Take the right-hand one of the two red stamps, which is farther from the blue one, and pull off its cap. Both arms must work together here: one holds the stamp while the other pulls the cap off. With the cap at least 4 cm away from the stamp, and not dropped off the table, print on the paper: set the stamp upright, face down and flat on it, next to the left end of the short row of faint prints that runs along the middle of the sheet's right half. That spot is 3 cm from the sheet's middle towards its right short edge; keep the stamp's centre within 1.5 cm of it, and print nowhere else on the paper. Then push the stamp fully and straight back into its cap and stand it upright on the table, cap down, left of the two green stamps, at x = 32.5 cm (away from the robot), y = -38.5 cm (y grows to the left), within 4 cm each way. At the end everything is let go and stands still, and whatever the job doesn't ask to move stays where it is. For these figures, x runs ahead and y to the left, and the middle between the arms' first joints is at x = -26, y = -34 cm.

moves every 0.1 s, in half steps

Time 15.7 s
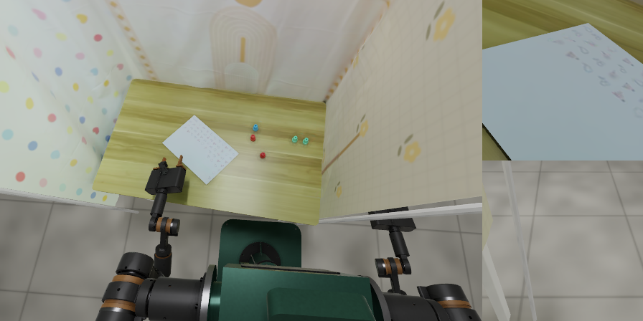C574 R644744286507535593600500493072e637736142 L430741318506534594595470505072e432753183

R496498468500492500474 L524498502498508504474
R496494435503484500474 L552502503493516508474
R493494408503478500483e574372389 L572498506491522512483
R490494390502472499494e577340387 L583496508490528513494
R472498389500468497500 L589492508491530512500
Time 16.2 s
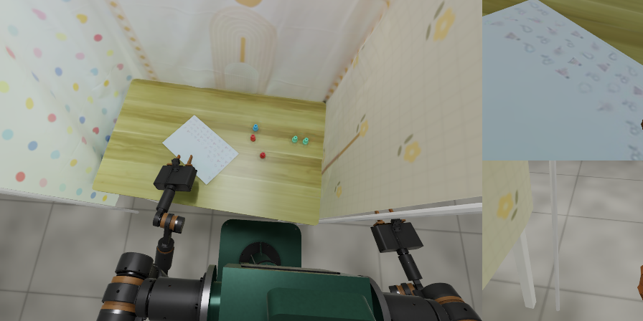C574 R640742266487532594599500513048e650711122 L445740320519541589597479490047e429755192

R457496392503468500500 L592492509492530513500
R436496408504466502500 L594494509491528514500
R418496424504466502500 L594494509491528514500
R402496449504470502500e501470492 L597496510491530514500e496500591
R393494470504472502500e496506501 L597498510492530516500
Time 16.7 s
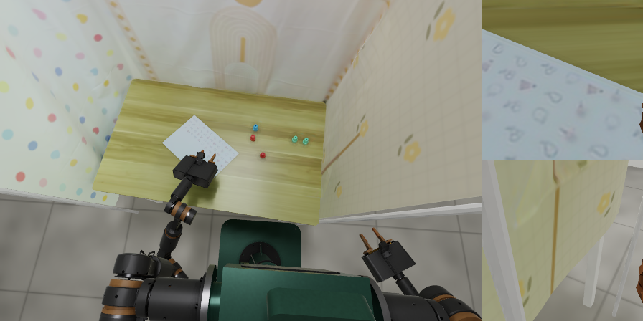C574 R619740246458527587590500543047e657688114 L471738322535552578593489466047e428756215

R392490486505474504500 L596500508492528516500
R388490494506474505500 L596502508491528514500
R386490498506474505500 L599504508492526513500
R386488498506476505500 L597506510492524513500
R385486497508476504500e524576549 L596510508493524510500
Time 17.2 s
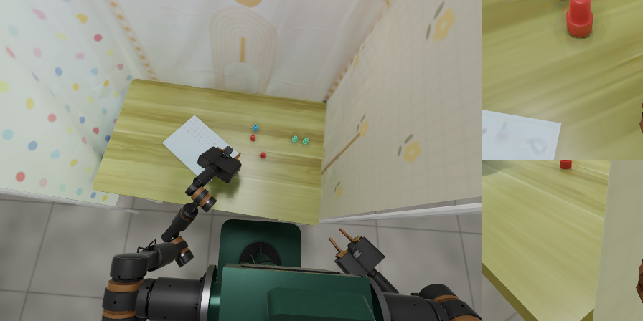C574 R587738244437521575577501564047e664702123 L497739325545562564583496445047e435752236

R388488497508474504500 L593512508493522510500
R390488497506476505500 L588516504494520512500
R393488498506476505500 L584514505496518511500
R416488498507480502500 L565514504494514509500
R437490500506486501500 L547510502495510506500
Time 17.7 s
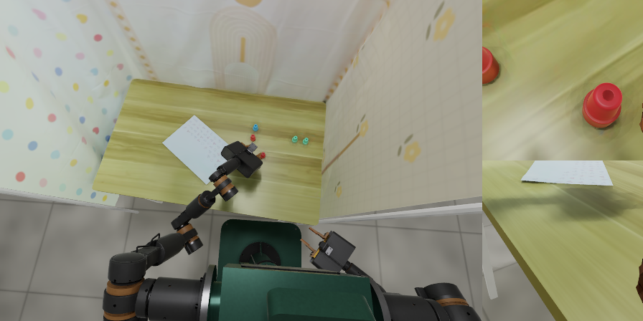C574 R560736244423515561562499578047e671723143 L518741327549569553574499433047e445747248

R468492501502494503500 L524508499498506504500
R494494502 L505506496
Re505502506 L501508494
R501496502e506502508 L501508494
L499508496
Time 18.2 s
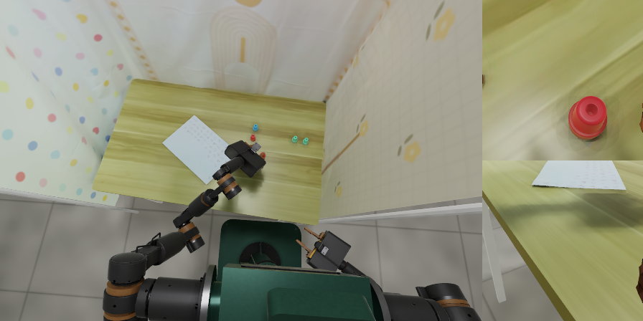C574 R558736243421515560561500579047e671726147 L520742327549570552573500431047e446746249

L499508496
L500506497
hold
hold
hold
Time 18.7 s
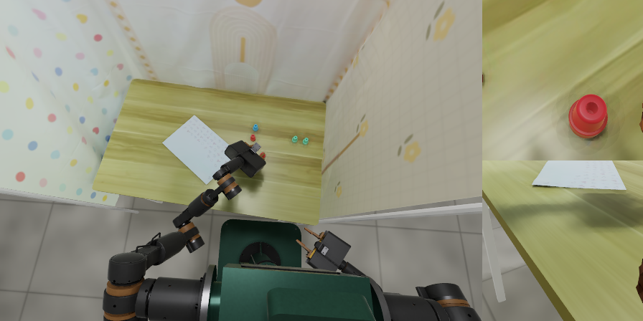C574 R557736243421515560561500579047e671726147 L520742327549570552573500431047e446746249

L511528494500500500491
L523558490500500500491
L524564495
L521556502
L516542508
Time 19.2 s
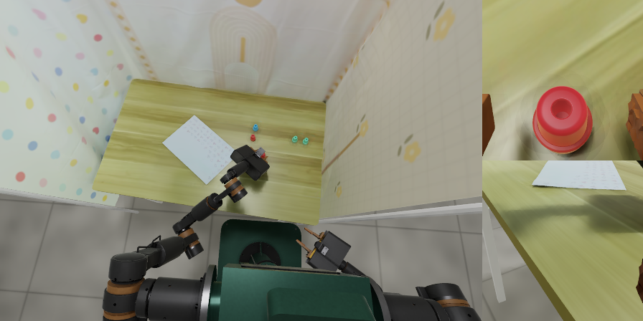C574 R557736243421514560561500579047e671726147 L526755327549570552572500431039e446748244

L515532514
L509516508
L501504502
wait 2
L498496501
L500494503
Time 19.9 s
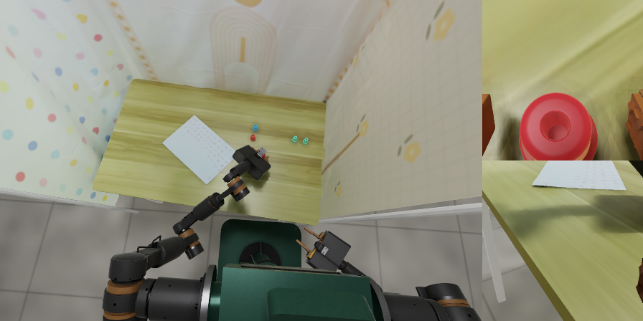C574 R557736243421514560561500579047e671726147 L527758328549571551572501431039e446748243

L501496502
hold
hold
hold
L500500500500500500470
L500500500499500498470
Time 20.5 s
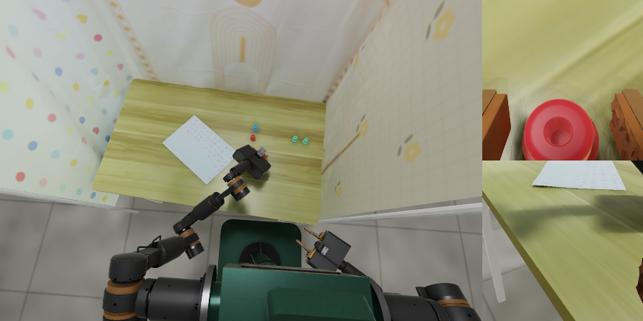C574 R557736243421514560561500579047e671726147 L527758328549571551572500431023e446748244

L500500500500500500480
L500500500500500500491
L500500500500500500493
L498500501500500500493
L500500500500500500493
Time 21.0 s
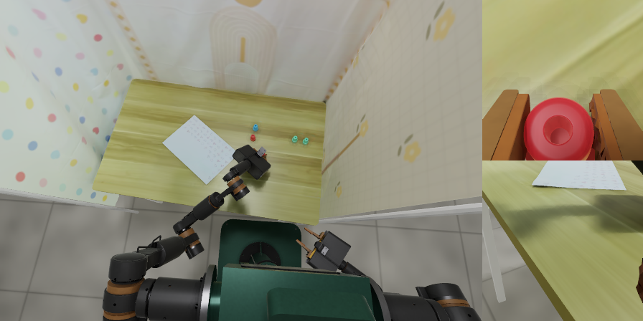C574 R557736243421514560561500579047e670728149 L527758329549571551572500431017e446748244

R481500522501502502500 L500474500
R461500544504504502500 L502448499
R444496562505504504500 L498430487502504499490
R435494576505506506500 L492422476502508499490
R430494580508506507500 L485432454500512500490
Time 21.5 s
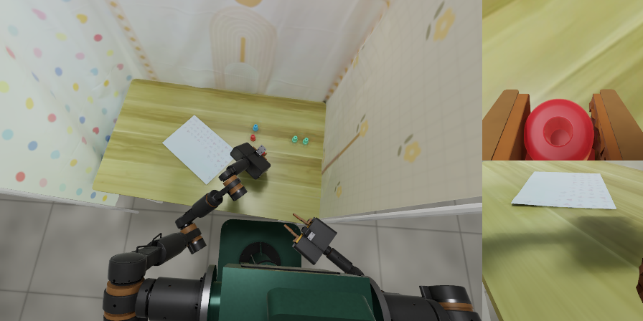C574 R545736259424510564564499576047e659742163 L525743324551571549570500428017e448746248

R428494581506506505500 L478444434500518500490
R431494582505508506500 L475458424502520499490
R431494582505508506500e399534548 L470466417502520499490e495512476
R432496579505506506500 L472472419500520500490e502512476
R436494575505506506500 L475474424499520498490
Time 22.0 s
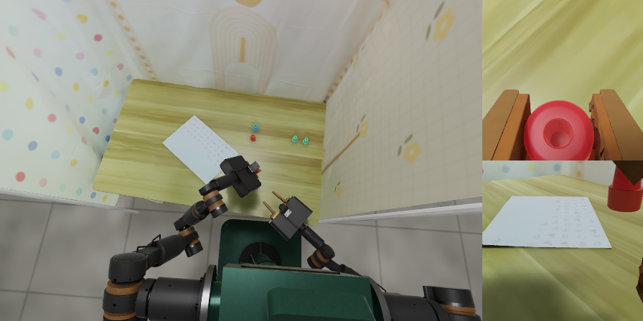C574 R526736280428503569569500572047e634752177 L518732303559570539555500416016e447747246

R452496559504506505500 L481478442499516498490
R462496543502504503500 L486484458500510500490
R480498523 L493490478e514502489
R495498506 L499498496e514502489
hold
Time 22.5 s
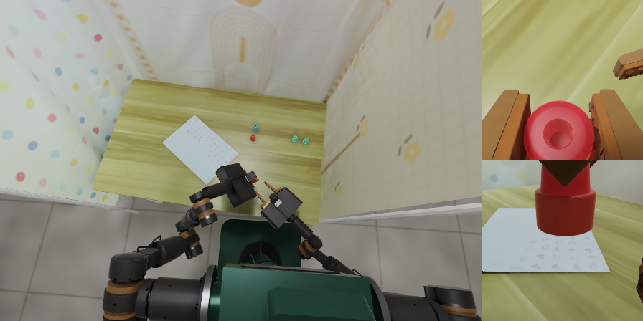C574 R520735288429501571571500571047e622753183 L516729294563570534548500412016e448748244

hold
hold
R484494519500500500493
R468486537500500500493
R468488534
R472494529
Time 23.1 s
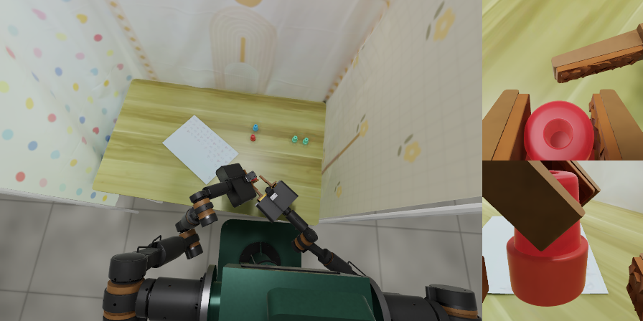C574 R514733294430500571571499570041e619753189 L516729294563570534548500413016e448748244

R485498516
R498498504
hold
hold
hold
hold
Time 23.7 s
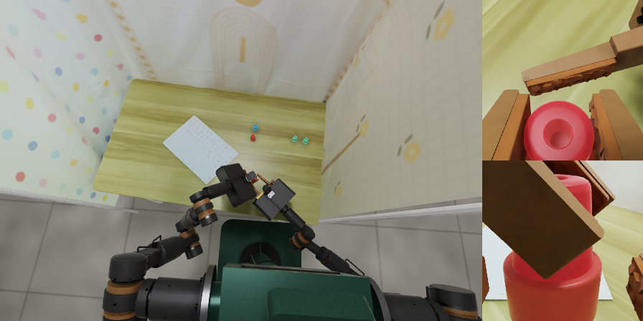C574 R513733295429500571571499571041e617753191 L516729294563570534548500412016e448748244

R500500500500500500472
R500500500500500500472
R500500500500500500481
R500500500500500500490
R500500500500500500490
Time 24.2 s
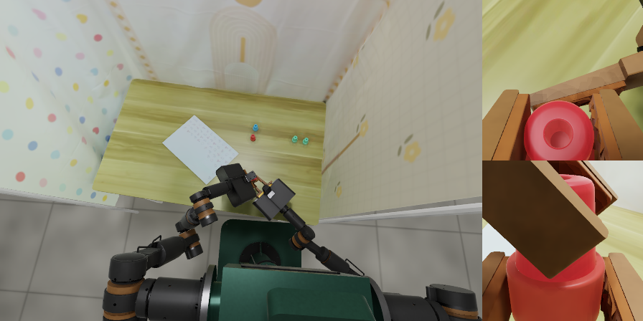C574 R513733295429500571571499571023e617753191 L516729295563570534548500413016e448748244

R500500500500500500490
R500504500
R500510500
R500516500
R500520500
R500524500
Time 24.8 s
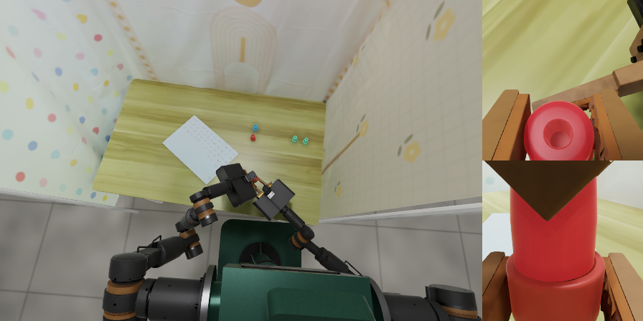C574 R513736295429500571571500571023e616753189 L516729295563570534548500413016e448748244

R500526500
R500516500
R500504500
hold
hold
L473498520
